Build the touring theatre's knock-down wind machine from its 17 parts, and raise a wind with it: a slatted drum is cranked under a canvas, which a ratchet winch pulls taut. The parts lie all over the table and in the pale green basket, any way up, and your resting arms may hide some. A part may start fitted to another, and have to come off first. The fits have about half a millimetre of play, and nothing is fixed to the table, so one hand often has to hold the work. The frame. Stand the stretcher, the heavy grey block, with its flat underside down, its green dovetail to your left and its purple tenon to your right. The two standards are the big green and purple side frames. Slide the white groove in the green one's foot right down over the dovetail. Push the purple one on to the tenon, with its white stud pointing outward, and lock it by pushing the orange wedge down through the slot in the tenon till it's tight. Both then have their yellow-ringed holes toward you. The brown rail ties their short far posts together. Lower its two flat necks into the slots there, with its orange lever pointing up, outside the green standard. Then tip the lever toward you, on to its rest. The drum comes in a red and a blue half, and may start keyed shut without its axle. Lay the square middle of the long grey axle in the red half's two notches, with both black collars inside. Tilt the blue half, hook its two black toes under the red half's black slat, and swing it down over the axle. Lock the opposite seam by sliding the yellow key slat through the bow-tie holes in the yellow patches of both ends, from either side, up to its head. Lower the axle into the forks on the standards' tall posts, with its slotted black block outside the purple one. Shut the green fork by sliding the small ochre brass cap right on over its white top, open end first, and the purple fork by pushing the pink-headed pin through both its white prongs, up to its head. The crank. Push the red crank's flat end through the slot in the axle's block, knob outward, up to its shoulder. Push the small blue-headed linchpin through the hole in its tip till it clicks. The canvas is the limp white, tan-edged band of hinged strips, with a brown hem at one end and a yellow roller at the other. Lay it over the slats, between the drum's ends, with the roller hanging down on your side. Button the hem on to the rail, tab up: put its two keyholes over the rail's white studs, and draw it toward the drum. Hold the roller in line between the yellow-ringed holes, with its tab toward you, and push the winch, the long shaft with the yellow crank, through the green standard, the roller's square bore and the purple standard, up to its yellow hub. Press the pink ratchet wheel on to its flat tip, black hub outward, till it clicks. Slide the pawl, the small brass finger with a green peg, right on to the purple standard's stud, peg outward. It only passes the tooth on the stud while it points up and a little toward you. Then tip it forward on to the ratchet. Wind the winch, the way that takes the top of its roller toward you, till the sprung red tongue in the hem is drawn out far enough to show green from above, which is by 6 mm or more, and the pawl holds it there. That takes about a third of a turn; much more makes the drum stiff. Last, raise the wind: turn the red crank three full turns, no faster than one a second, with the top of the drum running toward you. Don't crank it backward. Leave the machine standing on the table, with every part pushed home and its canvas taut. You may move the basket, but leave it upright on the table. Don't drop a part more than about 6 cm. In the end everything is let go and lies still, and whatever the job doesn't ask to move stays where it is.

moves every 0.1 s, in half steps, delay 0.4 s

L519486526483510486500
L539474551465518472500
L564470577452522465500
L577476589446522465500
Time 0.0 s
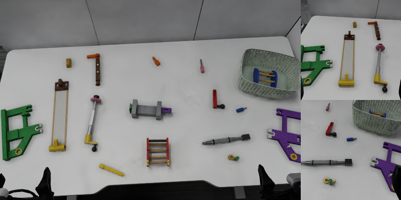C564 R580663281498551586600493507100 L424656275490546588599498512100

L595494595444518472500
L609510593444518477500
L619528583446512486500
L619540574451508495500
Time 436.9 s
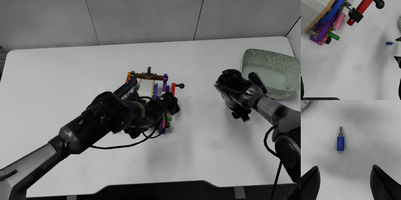C564 R574702337538592509532497405053 L506664313544584530578447533099

R497494508
hold
hold
hold
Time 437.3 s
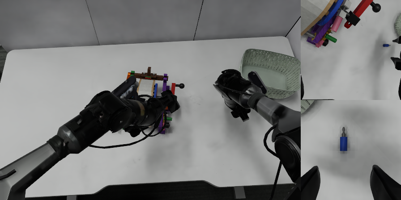C564 R574702338538592511531499405053 L506663314545583532577446533099

hold
R510522502500500500481
R520542504500500500481
R526558506500500500492
R531562502
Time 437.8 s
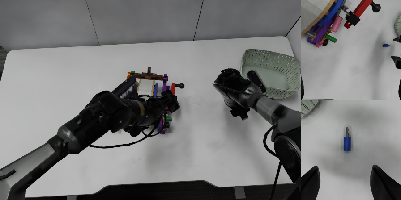C564 R573702339538592512532500405053 L506663314545583532577445533099

R524546500
R520538499
R520534499
R519534497
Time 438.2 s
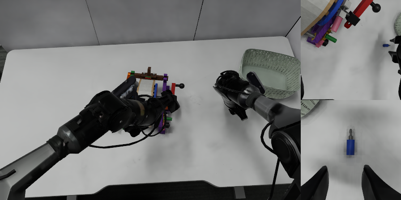C564 R575709340538592513532500405035 L506663314545583532577445533099

R517532496
R516526494
R516524494
R515520493
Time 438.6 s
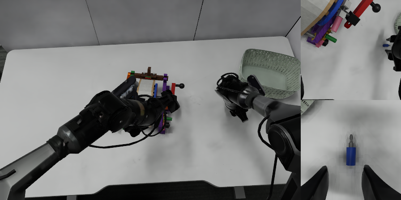C564 R578714341538592514532501405035 L506663314545583532577445533099

R515520493
R515520493
R512518492
R511512491
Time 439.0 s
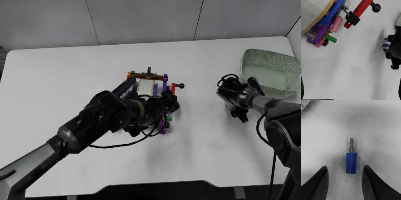C564 R579717342538592514532501405035 L506663314545583532577445533099

R508508491
R508506491
R508506491
R508506491
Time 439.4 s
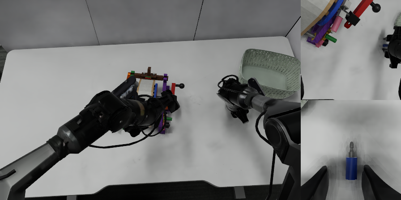C564 R580719342538592514532501405035 L506663314545583532577445533099

R506506492
R503504495497502500466
R502502496500502500466
R502500499500502500481
R502500499500502500491
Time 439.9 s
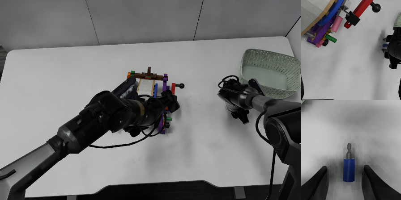C564 R580720342538592513532500405035 L506663314545583532577445533099

R500500497500500500491
R502500499500500500490
hold
hold
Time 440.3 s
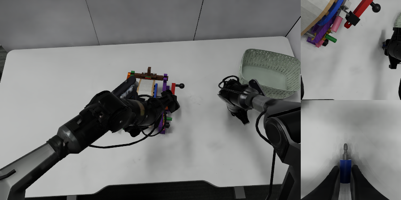C564 R581720341538592513531500405011 L506663314545583532577445533099

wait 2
R497474497
R495450494498500504490
R468450466487500519490
R445462442476500534491
R414474424468500551491
R393480415466498561490
R378472420469494569491
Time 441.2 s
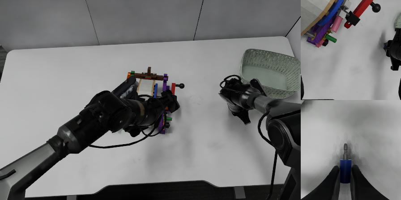C564 R581717340537592512531499405011 L506663314545583532577445533099

R371462429475490572491
R367448446484488574490
R364438459491488576490
R366434476500492579491
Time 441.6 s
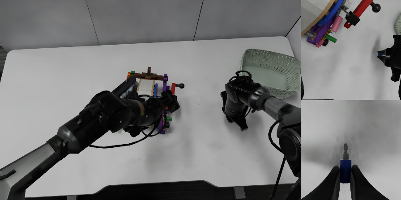C564 R565712326506600493532492406011 L506663314545583532577445533099

R368432487505492580491
R376426503514496578490
R382418517520500578491
R395408535527508574491
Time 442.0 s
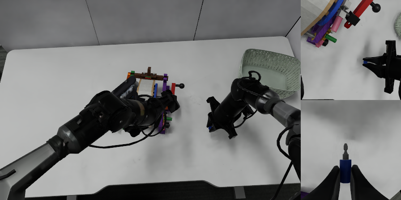C564 R544705318466593485538499407011 L506663314545583532577445533099

R407402548533512572490
R429406558536516564490
R445414565537520555490
R467452557527514537490
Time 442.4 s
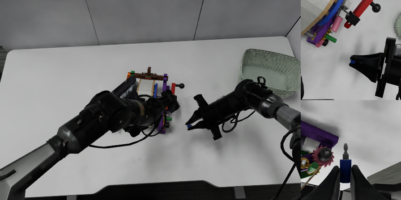C564 R525694319431572492533521408011 L506663314545583532577445533099

R482486547517508523490
R491502529509504511490
R493496516507500508490
R494488511505500506490
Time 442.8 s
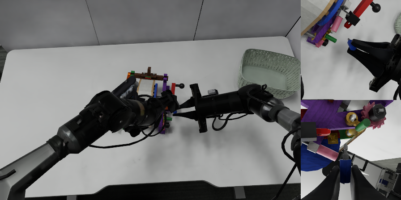C564 R517684327414551509516542410011 L506663314545583532577445533099

R492486509505500506490
R491486508505500506490
R492486507504500505490
R493488504
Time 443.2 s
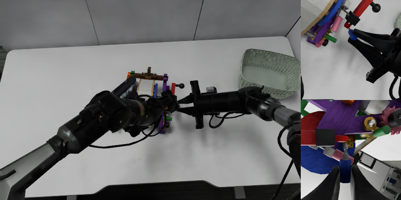C564 R516685331412546513511546412011 L506663314545583532577445533099

R494490502
R495492504
R497494503
hold
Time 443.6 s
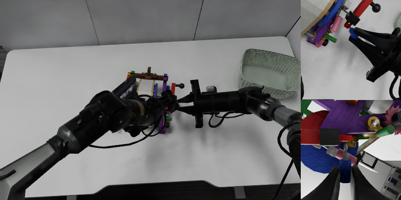C564 R516684332412545514510547412011 L506663314545583532577445533099

hold
hold
R497500500499500498490
R494500500496502495490
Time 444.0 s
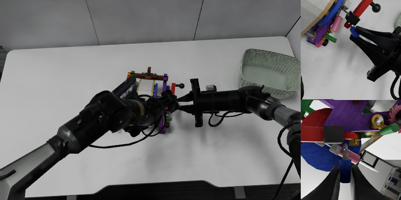C564 R515683332411544515509547412011 L506663314545583532577445533099

R496500498
hold
R503504500
R504502502
R503502500
hold
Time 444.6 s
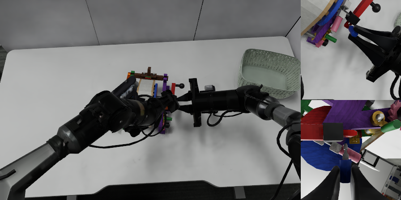C564 R514683332411544514509545411011 L506663314545583532577445533099

hold
hold
hold
hold
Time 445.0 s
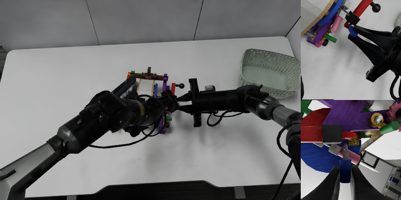C564 R515683332412546514509545411011 L506663314545583532577445533099

R503504503
R505510506502498499490
R504510507
R504512507
R504516507
R504516507
R505516506
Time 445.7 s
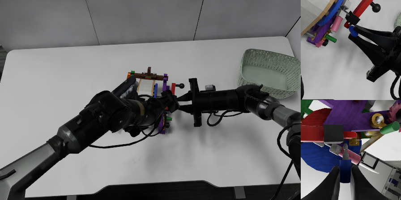C564 R515683333412546514510546412011 L506663314545583532577445533099

R504516507
R505516509
R505516509
R504516507
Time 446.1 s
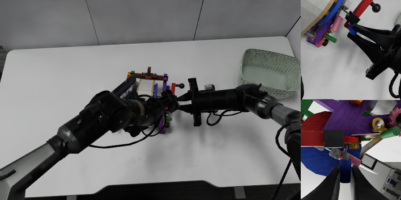C564 R515684333413546514511546412011 L506663314545583532577445533099

R502516509
R504514507
R502512506
R503510503
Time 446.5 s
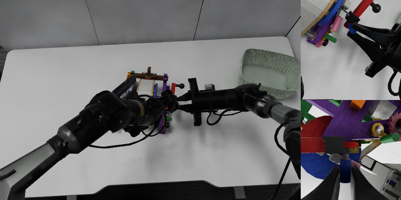C564 R515686334413547514511547412011 L506663314545583532577445533099

R503506503
R503506503
R503506503
R503506503
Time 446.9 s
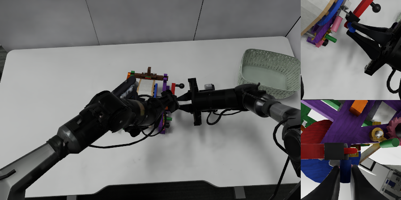C564 R515687334413547514512547413011 L506663314545583532577445533099

R501506502
R501506502
R501506502
R501506502
R501504502
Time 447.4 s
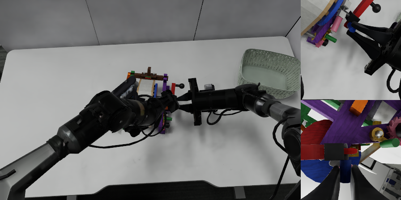C564 R515687334412546513511547412011 L506663314545583532577445533099

R501504502
R501504502
R501504502
R501504502
R500500500500500500514 L542520485511518488460
R499496498500498500509 L583542471522538476460
R525484495502498499505 L589558471535542473468
R545464488 L578564475544536475488
R549460484513488497500 L539572496552518490500
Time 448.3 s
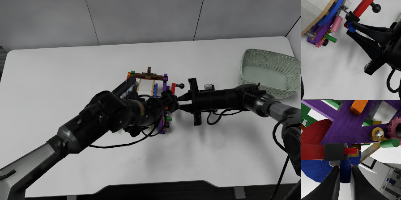C564 R515687335412546513511547412012 L506663314546583532577445532092

R540462476522478492500 L506576510558506500500
R516468470538464486500 L474570519556496513500
R503472476531470490500 L466554516543494519500
R496472480539464487500 L439560521546488532500
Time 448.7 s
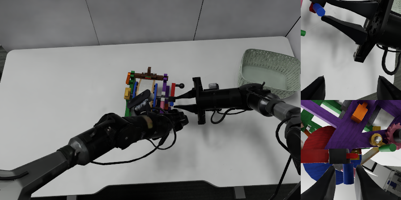C564 R521686336413548516511548413020 L519673311565566537570429503053

R493472482547458484500 L410566522546482545500
R493472482557450477500 L388570520548480556500
R494472484561446476523 L374562516545482564500
R497472487563446475523 L367552511542480567500
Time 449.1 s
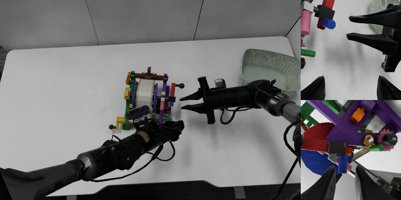C564 R524685334416552512526558423020 L513682314559557557575436487053

R499472490563448475511 L364538504537482571500
R500472494562448473500 L361528498531482573500
R502472496562446473500 L408518497519490552500
R503472500562446473500 L454512495509496529500
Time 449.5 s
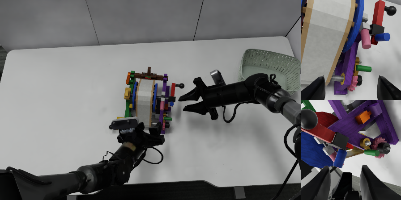C564 R524684333420560507550572452041 L493690318533554577593466484053

R504472502563446472500 L488510495503502513500
R507474505562446471500 L498512494501502507500
R507480508559446470500 L499512493498502507500
R508484512559446470500 L500512494498504507500
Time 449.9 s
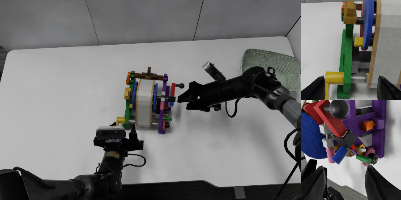C564 R524683333427568506567573487042 L477692318512550586599495489053

R507486515558444469500 L500510494
R507486518558444469500 L499508496
R506484519558444469500 L500504497
R507484520555444469500
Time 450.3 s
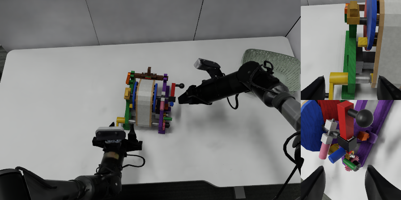C564 R526683334437577508575558533042 L476692318510549586599498489053

R507480523554444467500
R505478525554444467500
R504478526552442466500
R504478529552442466500
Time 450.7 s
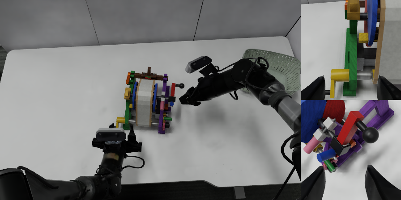C564 R527683337445582514568535564042 L476693317510550586599499489053

R502474530551444464500
R502472530551444464500
R501476520534462476500
R501482510520478486500
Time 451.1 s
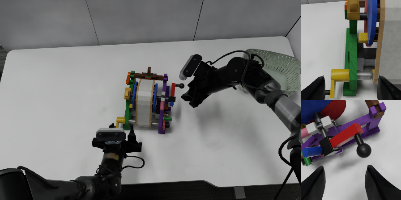C564 R528682342455586522544500590042 L476693318510550586599500489053

R500486503509490495500
R498486501506496498500
R500484500506496498500
R499484498
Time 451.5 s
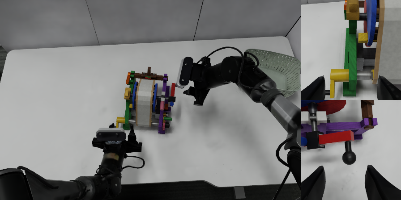C564 R529681346461587529521477595042 L476693318510550586599500488053

R499486498
R499486498
R500488500
R500492500
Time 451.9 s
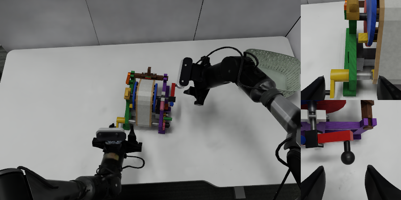C564 R529681346461587530520476595042 L476693318510550586599500488053

R500496497
hold
hold
R500502497
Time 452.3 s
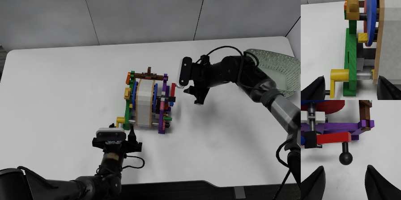C564 R529679347461587531519474595042 L476693318510550586599500488053

hold
hold
hold
R492518507500500500487 L503512521500500500481
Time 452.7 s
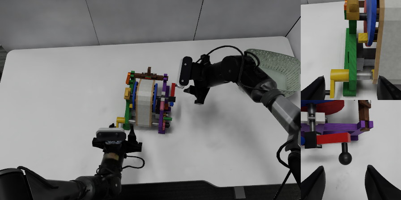C564 R529679347461587531518474595042 L476693318510550586599500488053

R484534512498500501487 L505522540500500500481
R480544517498502501494 L509528556500498497492
R480550517 L511524559500496494500
R485536513 L509514545502498493500
R488528510 L507512539502498493500
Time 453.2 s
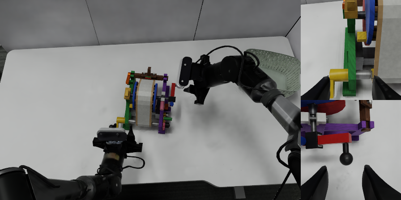C564 R528679347461587531518474595033 L476695318510550586599502487039

R488526508 L506512537500498494500
R490524506 L506510534502496496500
R491520505 L503508531
R495514504 L502504527
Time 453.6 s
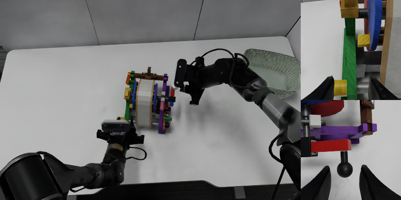C564 R526685349462587531518474595030 L477699326511551586599502487035

R497512503 L501502526502496496500
R497510503 L501500523502496496500
R497510503 L501500523500496494500
R498510501 L501502523500498494500
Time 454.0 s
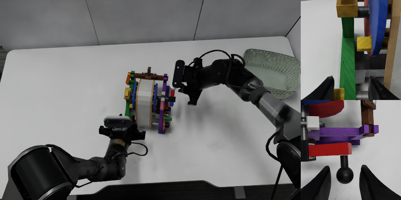C564 R525687349462587531518474595030 L478702330511551586599502487035

R500508500 L501500520500498494500
R500506500 L500498516
L499496511502496496500
L499496511502496496500
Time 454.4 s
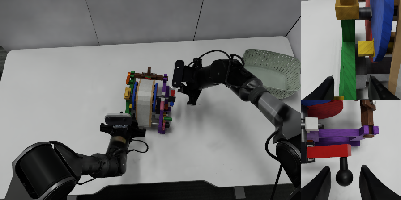C564 R525687350461587531519475595030 L478703333511551586599501487035

L501494510502496496500
L499494511502496496500
L498494507
R502500499500500500471 L498498504500496497466
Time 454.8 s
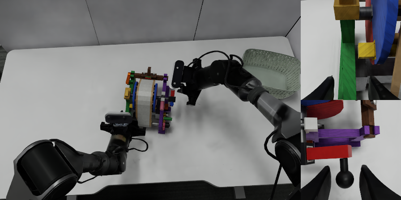C564 R525688350461587531519475595030 L478704333511551585599501486035

R500500500500500500471 L498498501502498499466
R500498500500500500484 L498500501502498499482
R500498500500500500484 L500500500500500500489
R500498500500500500484 L500500500500500500489
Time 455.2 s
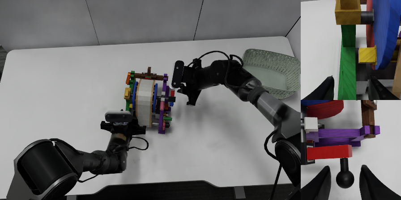C564 R525688350461587531519475595017 L479703334511550586599500487019

L500500500500500500489
L502498499
L500498497
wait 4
R502492499
R500484497
R500474487
R499462477
R496460459
R494462444
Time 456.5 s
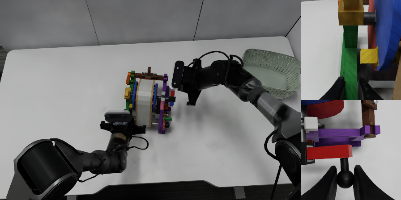C564 R525688350461587531519475595017 L478703334511550586599499488012

R492474433
R491488428
R491508431
R491524434
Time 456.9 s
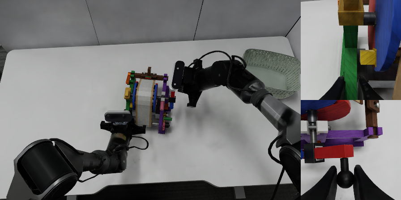C564 R524683345461587530520476595017 L478703334511550586599499488012

R493540443
R493554448
R494566463
R496576474
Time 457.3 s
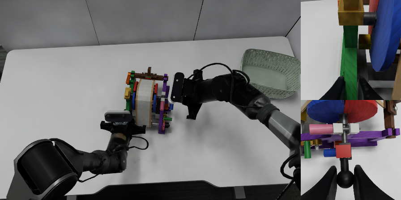C564 R523683336461587531520475595017 L478703334511550586599499488012

R500578494
R503582510
R506572532
R508562546
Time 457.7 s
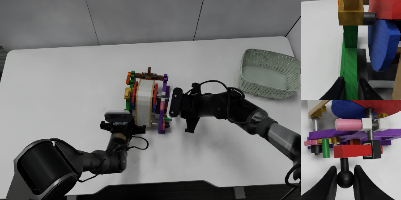C564 R522691328461586533520473594017 L478703334511550586599499488012

R509544556
R509532563
R511514567
R512498569
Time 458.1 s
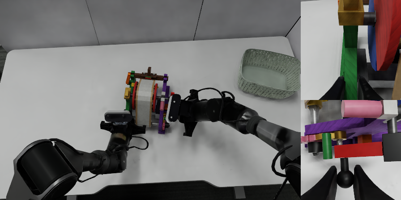C564 R522702332461586531520475595017 L478703334511550586599499488012

R511480565
R511466565
R510448557
R509432550506502498490
